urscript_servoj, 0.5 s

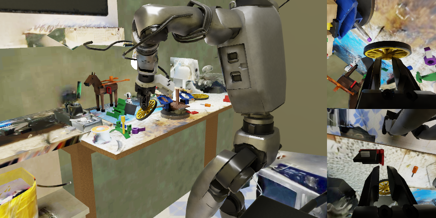R joints -87 -95 108 -15 -65 -49 11, 169 -255 64, 1 4 -100, -19 98 4, 14. L joints -68 93 -87 -27 22 -2 -33, 240 171 62, 31 -21 -93, -55 76 -36, 19. Camera -363 749 302, 64 -71 -29, -74 -67 0
servoj([-1.5164, -1.6507, 1.8801, -0.2690, -1.1397, -0.8517, 0.1940]) # right
rq_move(212) # right
servoj([-1.1857, 1.6161, -1.5144, -0.4760, 0.3763, -0.0378, -0.5844]) # left
rq_move(196) # left

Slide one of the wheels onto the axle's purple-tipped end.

rq_move(208) # right
servoj([-1.1775, 1.5671, -1.4979, -0.1314, 0.0603, -0.3948, -0.4838]) # left
rq_move(255) # left
